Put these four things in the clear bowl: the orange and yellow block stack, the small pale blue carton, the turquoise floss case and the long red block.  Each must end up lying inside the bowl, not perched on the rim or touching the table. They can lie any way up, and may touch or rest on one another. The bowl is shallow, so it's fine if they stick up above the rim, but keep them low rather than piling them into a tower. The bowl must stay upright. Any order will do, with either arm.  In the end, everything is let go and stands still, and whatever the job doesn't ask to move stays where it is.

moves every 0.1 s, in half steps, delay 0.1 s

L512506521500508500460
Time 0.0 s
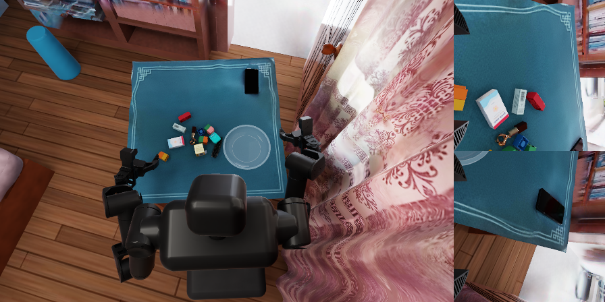C572 R575786377476560576595500530094e567778261 L412785343520560578597499476095e415771224

L522510544500518500460
L530514559500526500460
L532514564500528502471
L528514555498526502486
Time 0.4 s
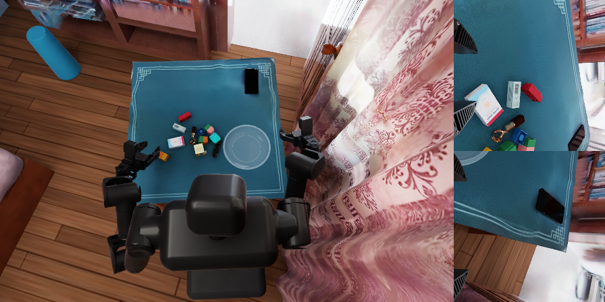C572 R575786377476560576595500530094e567778261 L417787353532560573592500460051e408771232

L528514555498526500494
L530516561500530500500
L526514557500526502500
L526514557498526502500
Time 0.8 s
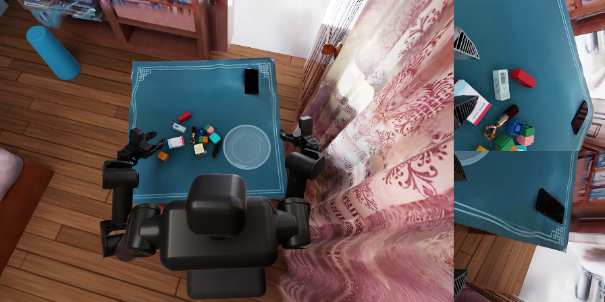C572 R575786377476560576595500530094e567778261 L423790365545561566583500444045e399768245

L532514560498528500500
L526514557500526500500
L526514555500526502500
L524514555500526502500
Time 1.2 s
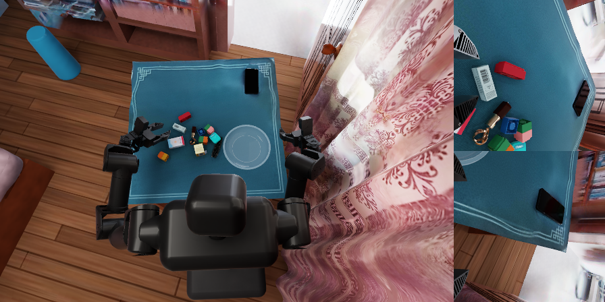C572 R575786377476560576595500530094e567778261 L429793376557561555570500428045e394764259

L521510550500522502500
L514510536498514502500
L511506529500510500500
L509506525500510500500
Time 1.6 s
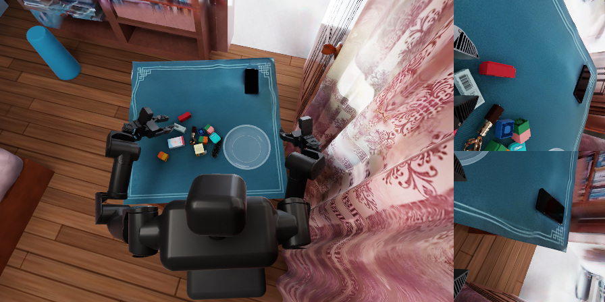C572 R575786377476560576595500530094e567778261 L433795384563562548560500420045e393761270

L510506521500510500500
L510504519500508500500
L509504515
L509504513500504500500
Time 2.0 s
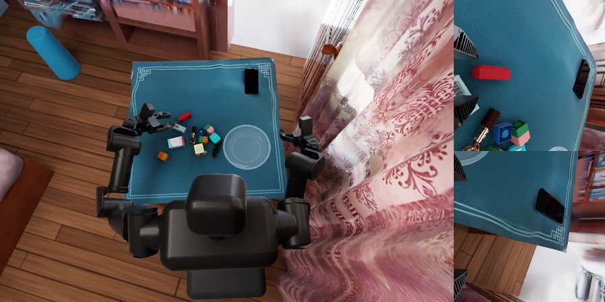C572 R575786377476560576595500530094e567778261 L434796388565562544556500417045e394760275

L509504511500506500500
L507502511
L507502511500504500500
L505502509
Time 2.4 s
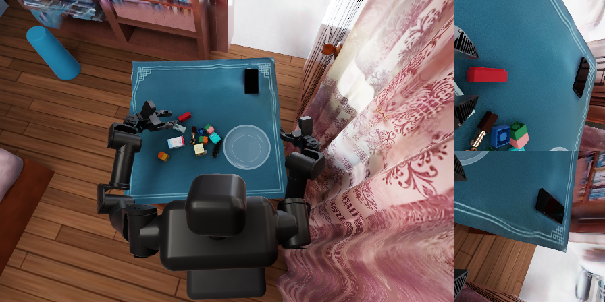C572 R575786377476560576595500530094e567778261 L436796390566562542554500416045e395760278

L504502504
hold
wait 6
L509510507
L517518512
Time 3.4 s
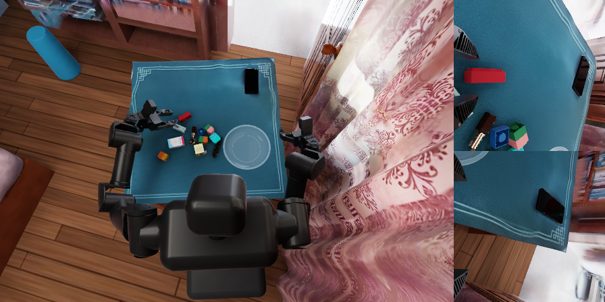C572 R575786377476560576595500530094e567778261 L436797391566562542553500415045e397760280

L532532521
L539542528
L545544527498502500500
L541540526
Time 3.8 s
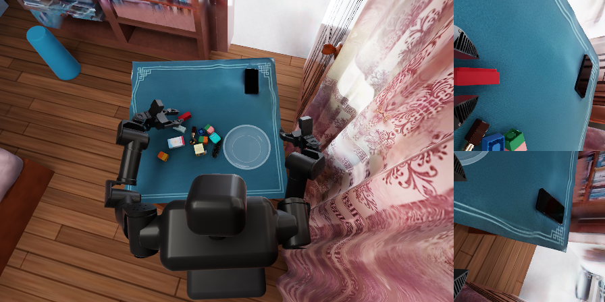C572 R575786377476560576595500530094e567778261 L444805396567562541552500415045e402761284

L530528521
L519520512
L504508504500500500460
L498500500500500500460
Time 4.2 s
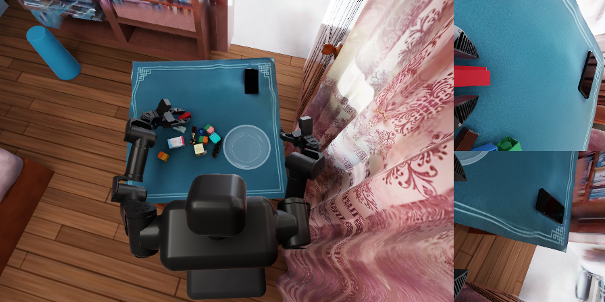C572 R575786377476560576595500530094e567778261 L449809398567562541552500415035e406761288

L496484500500500500465
L496474500500498500478
L496444504502498500478
L498422502500500500478
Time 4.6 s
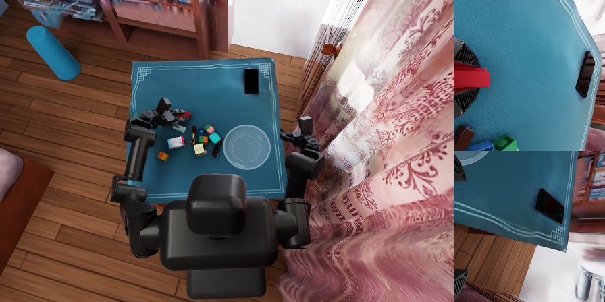C572 R575786377476560576595500530094e567778261 L449804398567562541552499415023e405761288

L498444504
L498476504
L496500498
hold
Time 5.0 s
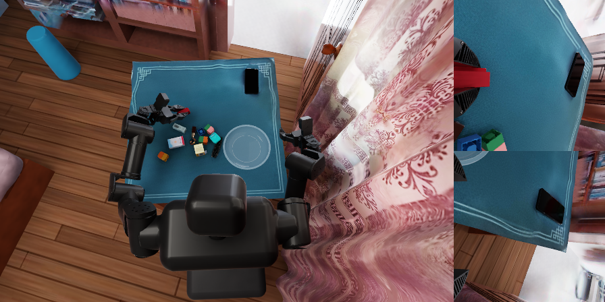C572 R575786377476560576595500530094e567778261 L449797399567562541552500415023e404760288

hold
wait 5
L521492490500504500490
L544484480500510500490
L563486472500516500490
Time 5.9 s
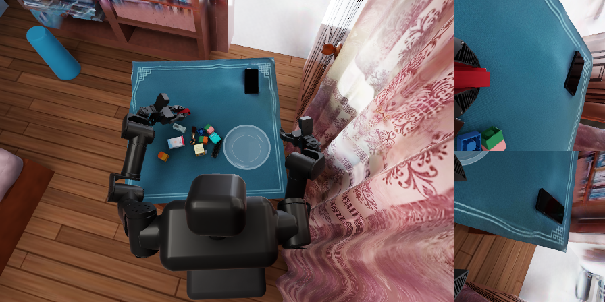C572 R575786377476560576595500530094e567778261 L452795396568562539550499413023e404760288

L570492469500518500490
L572492469502518500490
L546494481502512500490
L548500479500512500490
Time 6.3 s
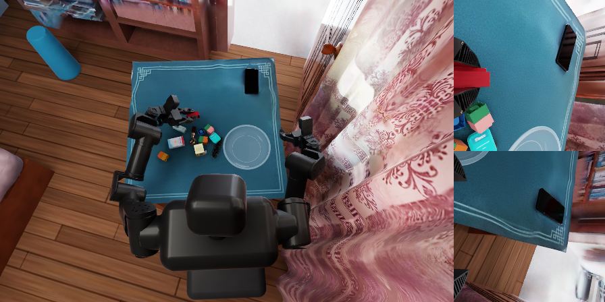C572 R575786377476560576595500530094e567778261 L464793391572562531540500408023e406761288

L559502472500514500490
L574498467500518500490
L551500477500514500490
L551500477500514500490
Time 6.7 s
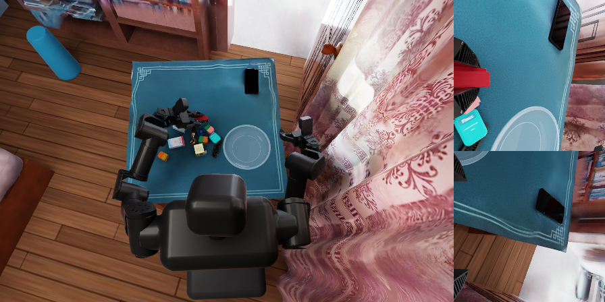C572 R575786377476560576595500530094e567778261 L475794385575562524531499405023e408762289

L561498474502516500490
L574496467502518500490
L551498477500514500490
L550498479500514500490
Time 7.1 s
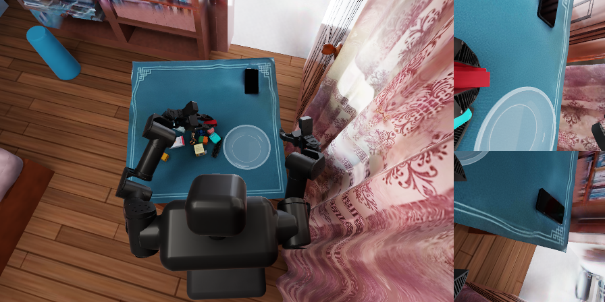C572 R575786377476560576595500530094e567778261 L486794380577562515520499402023e411763290

L559500476502516500490
L574498467502518500490
L551500477500512500490
L551498477500514500490
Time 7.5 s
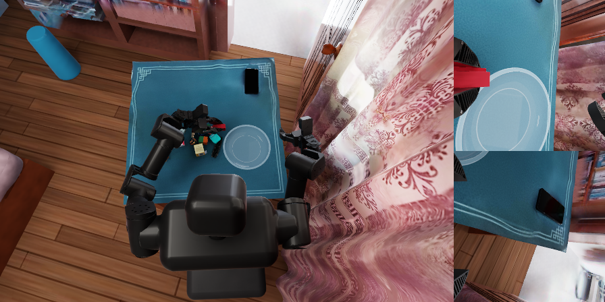C572 R575786377476560576595500530094e567778261 L497794375578562508510500401023e415763293

L559500474500516500490
L572498469502518500490
L550500479502514500490
L548504479500514500490
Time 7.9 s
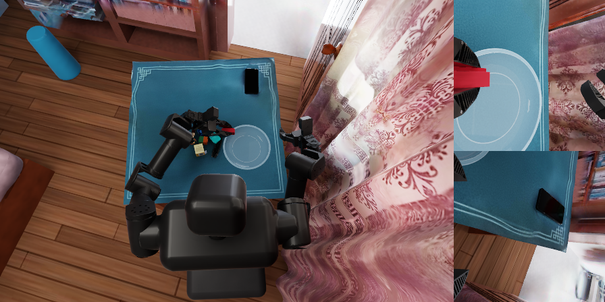C572 R575786377476560576595500530094e567778261 L508794369578562500500500400023e420763295

L557512474500516500490
L570514467500518500490e526492521
L546510479500512500490e510488517
L527532489502508500490
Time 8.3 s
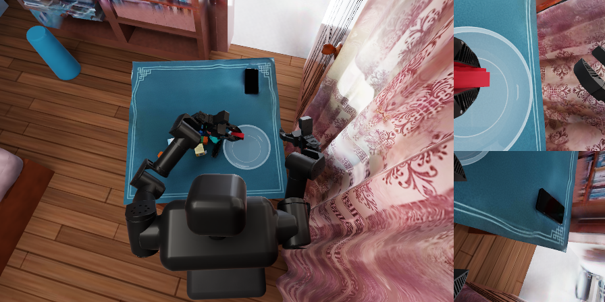C572 R575786377476560576595500530094e567778261 L519796364578562491489499401023e424762297

L525556491502508500490
L519546490500506502490
L509536495
L502536502
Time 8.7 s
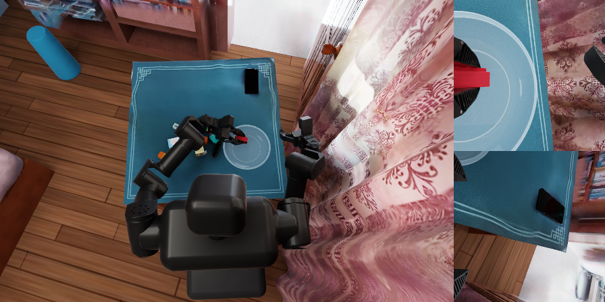C572 R575786377476560576595500530094e567778261 L522804363578562489486501401023e426762298

L502526498500500500517e495492508
L502506498498500500517e489488511
L498482502502502502514
L500470502502500502507
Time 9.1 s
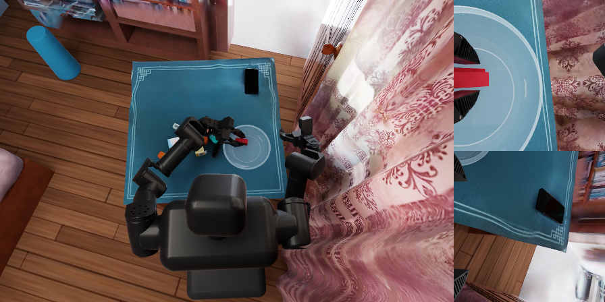C572 R575786377476560576595500530094e567778261 L522806363578562489486500401037e425761299

L502450500
L502434502
L502454504
L502484504
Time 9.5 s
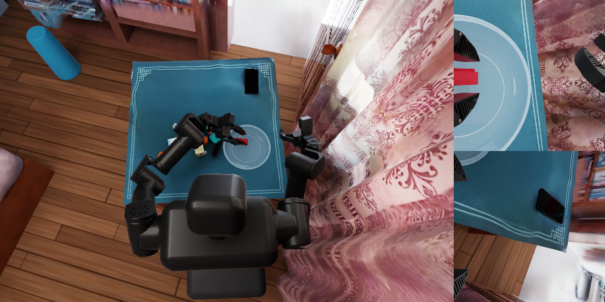C572 R575786377476560576595500530094e567778261 L522796363577562489486500401039e424760300

hold
hold
L490500501503504506516
L480500500507508515516
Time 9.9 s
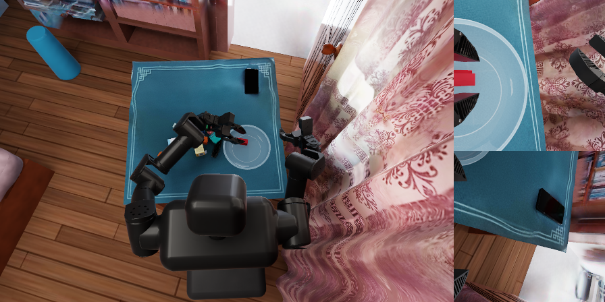C572 R575786377476560576595500530094e567778261 L522796363576563488485500401043e423758302

L474498503514512524512
L472498503517516530505
L472498503517516532500
L472498503517516532500
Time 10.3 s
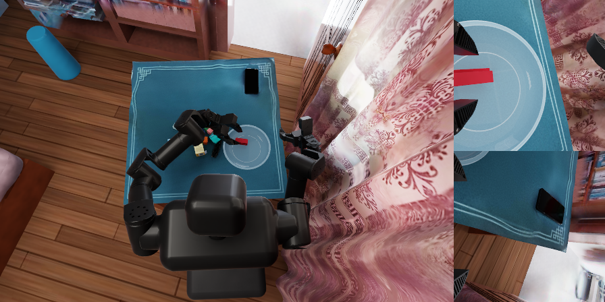C572 R575786377476560576595500530094e567778261 L515797363561578489475506403055e421753306

L470498503517518532500
L468498503517518532500
L467498505517516532500
L470498503517516532500
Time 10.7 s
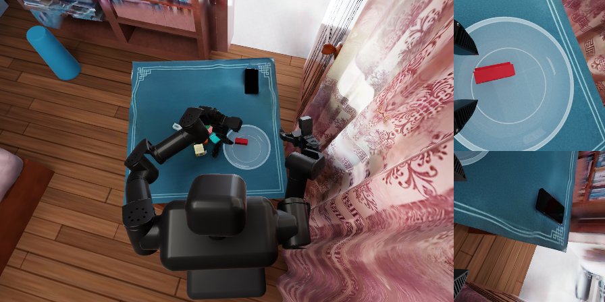C572 R575786377476560576595500530094e567778261 L509797363540591492462509408055e421745312

L470498503517516534500e501454528
L470500503517518534500e501452528
L469500505519518532500
L469500505519518532500
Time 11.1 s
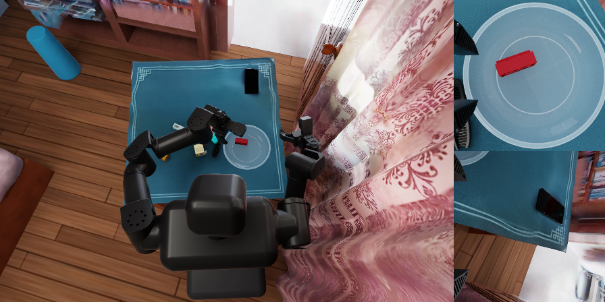C572 R575786377476560576595500530094e567778261 L502797364517599500449509414055e421737316

L472502501517518532500
L474502501517516532500
L486502501510510519500
L488502501508510517500e509464515
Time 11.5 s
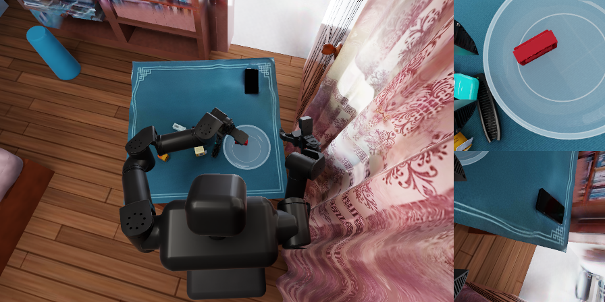C572 R575786377476560576595500530094e567778261 L496797364498600509440506421055e423731319

L481504504510512519500e510460517
L483500504510512519500
L490500503507506513500
L494502499505506509500
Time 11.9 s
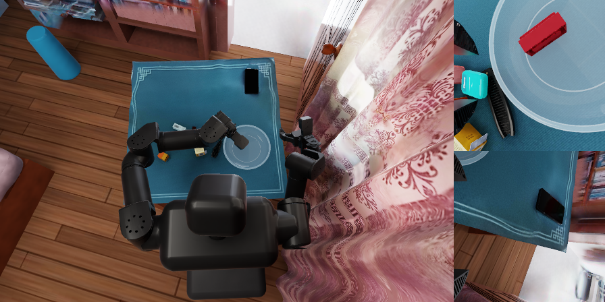C572 R575786377476560576595500530094e567778261 L493798365487598515434503425055e424726322

L494502501505506509500
L492502501505506511500e509474509
L492502501505506511500e511470511
L490500503507506511500
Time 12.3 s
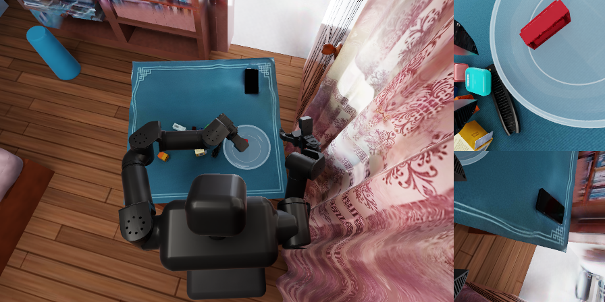C572 R575786377476560576595500530094e567778261 L491799365481596519432501427055e425724323

L494500501503504506500
hold
hold
hold
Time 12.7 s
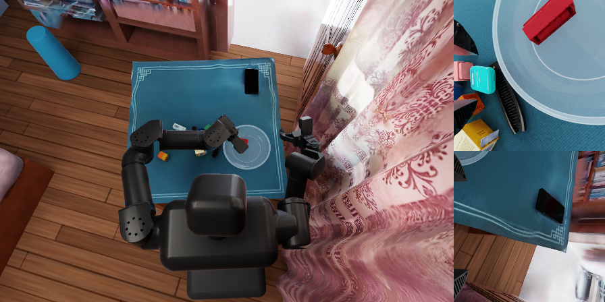C572 R575786377476560576595500530094e567778261 L490799365479596520431500428055e425722323

hold
L496514500496506498500
L488526501493512493500
L481542506491512491500
L487552509491512489500
L491546505495506493500
